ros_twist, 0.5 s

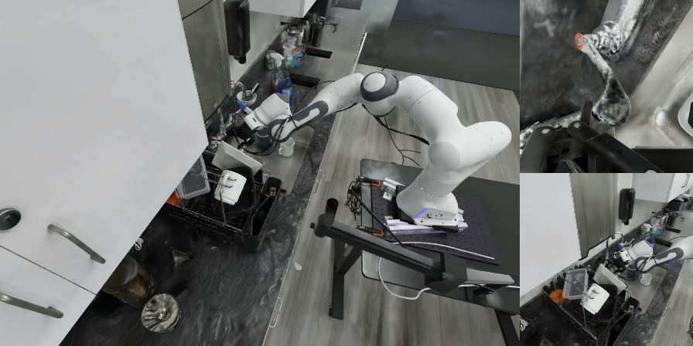R 833 -158 207, 66 26 -70, -65 -26 -71, 87. Camera 479 675 1067, 15 -62 -77, -97 -24 0

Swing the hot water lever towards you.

twist: {linear: {x: -0.004, y: -0.012, z: 0.000}, angular: {x: 0.01, y: -0.01, z: 0.02}}
gripper: {position: 0.087}
